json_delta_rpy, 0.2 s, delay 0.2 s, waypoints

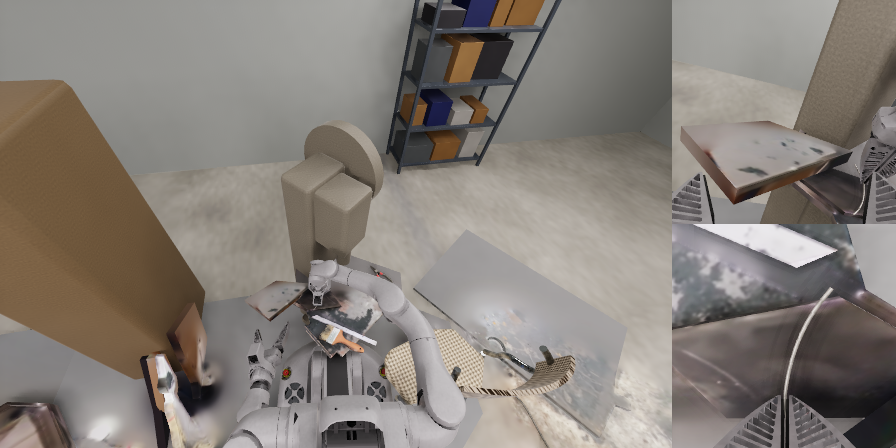R 591 82 33, 26 -1 -97, 6 100 1, 2. L 358 264 177, 93 1 -37, 12 -95 28, 119. Camera -75 50 1273, 68 -3 -74, -1 -100 3

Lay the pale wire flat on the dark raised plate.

{"right": {"position": {"x": 0.0, "y": 0.0, "z": -6.0}, "rotation": {"roll": -0.4, "pitch": -0.1, "yaw": 0.4}, "grip": 0.16}}
